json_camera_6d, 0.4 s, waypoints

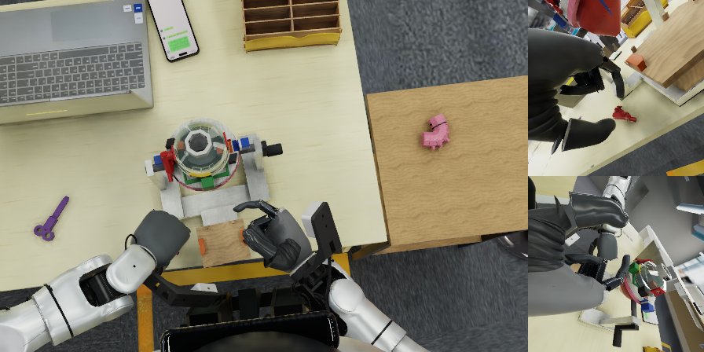R -31 73 987, -90 -21 -38, -17 -63 76, 47, tips 72 82 128, 69 130 145, 46 91 76, 21 106 83, 1 113 79. L -175 139 1180, -18 13 98, -48 85 -20, 35, tips 60 -104 105, 57 -139 125, 32 -104 59, 13 -114 66, -8 -116 61. Camera 1233, 0 -20 -98
{"right": {"position": [-0.031, 0.073, 0.987], "rotation": [0.398, -0.749, -0.529, -0.170, -0.627, 0.760], "gripper": 0.047, "thumb": [0.072, 0.082, 0.128], "index": [0.069, 0.130, 0.145], "middle": [0.046, 0.091, 0.076], "ring": [0.021, 0.106, 0.083], "little": [0.001, 0.113, 0.079]}, "left": {"position": [-0.175, 0.139, 1.180], "rotation": [0.857, 0.508, 0.087, -0.484, 0.851, -0.204], "gripper": 0.035, "thumb": [0.060, -0.104, 0.105], "index": [0.057, -0.139, 0.125], "middle": [0.032, -0.104, 0.059], "ring": [0.013, -0.114, 0.066], "little": [-0.008, -0.116, 0.061]}}

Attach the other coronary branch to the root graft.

{"right": {"position": [-0.031, 0.074, 0.988], "rotation": [0.398, -0.750, -0.527, -0.168, -0.625, 0.762], "gripper": 0.051, "thumb": [0.072, 0.083, 0.128], "index": [0.069, 0.130, 0.145], "middle": [0.046, 0.091, 0.076], "ring": [0.021, 0.106, 0.083], "little": [0.001, 0.113, 0.079]}, "left": {"position": [-0.180, 0.141, 1.198], "rotation": [0.874, 0.476, 0.094, -0.449, 0.867, -0.215], "gripper": 0.032, "thumb": [0.060, -0.105, 0.104], "index": [0.057, -0.139, 0.125], "middle": [0.032, -0.104, 0.059], "ring": [0.013, -0.114, 0.066], "little": [-0.008, -0.116, 0.061]}}
